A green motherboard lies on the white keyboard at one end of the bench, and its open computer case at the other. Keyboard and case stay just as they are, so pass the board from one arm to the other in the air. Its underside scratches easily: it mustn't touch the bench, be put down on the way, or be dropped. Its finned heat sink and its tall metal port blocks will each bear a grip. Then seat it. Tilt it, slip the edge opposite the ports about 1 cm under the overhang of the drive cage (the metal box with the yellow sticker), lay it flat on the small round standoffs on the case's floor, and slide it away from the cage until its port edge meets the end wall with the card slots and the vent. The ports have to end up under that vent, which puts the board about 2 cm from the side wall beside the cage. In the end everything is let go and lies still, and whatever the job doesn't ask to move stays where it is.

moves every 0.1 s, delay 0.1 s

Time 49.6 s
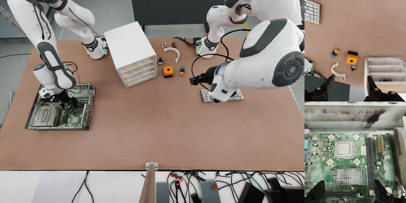C570 R338714315497591460400497500089e364575413 L551629327480587546408500461061e608585401

R506451519
R505462516
R504474511
R503482506
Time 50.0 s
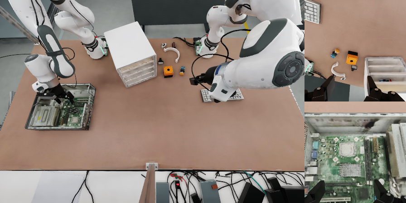C570 R338702320498592460400498500089e364568426 L551629327480587546408500461061e608585401

R502487502
R502489499
R502488498
R502488498
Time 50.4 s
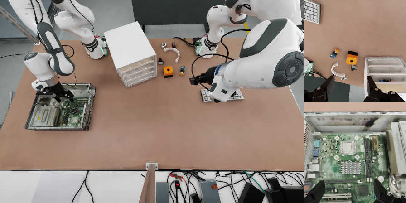C570 R339701321498592460400498500089e363567428 L551629327480587546408500461061e608585401

R502488498
R501490499
R501494501
R500498502
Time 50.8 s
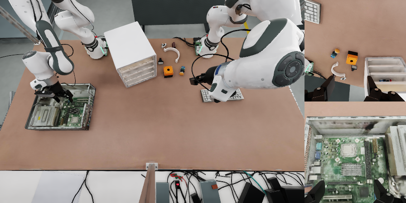C570 R339698320499591458400499500089e362566430 L551629327480587546408500461061e608585401

hold
hold
hold
hold
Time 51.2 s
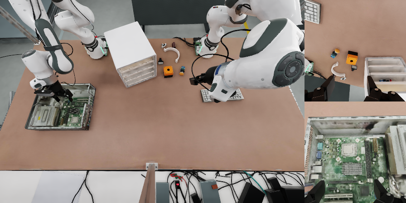C570 R339698321499591458400499501089e362566431 L551629327480587546408500461061e608585401

hold
hold
hold
hold
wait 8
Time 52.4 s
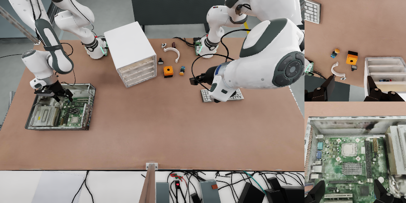C570 R339698321499591458400499500089e362566431 L551629327480587546408500461061e608585401

hold
hold
hold
hold
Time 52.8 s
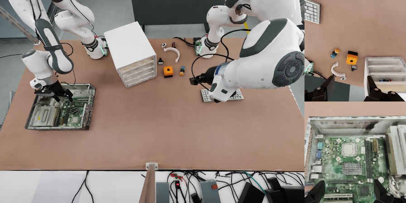C570 R339698321499591458400499500089e362566431 L551629327480587546408500461061e608585401

hold
hold
hold
hold
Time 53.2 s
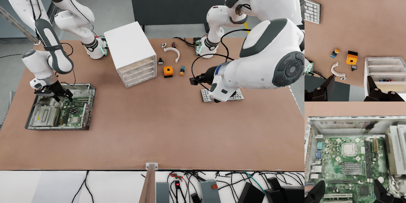C570 R339698321499591458400499500089e362566431 L551629327480587546408500461061e608585401

hold
hold
hold
hold
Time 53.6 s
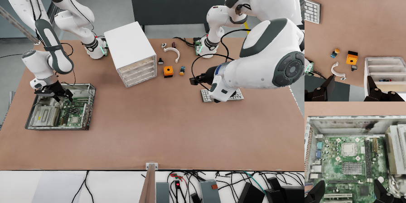C570 R339698321499591458400499500089e362566431 L551629327480587546408500461061e608585401

done
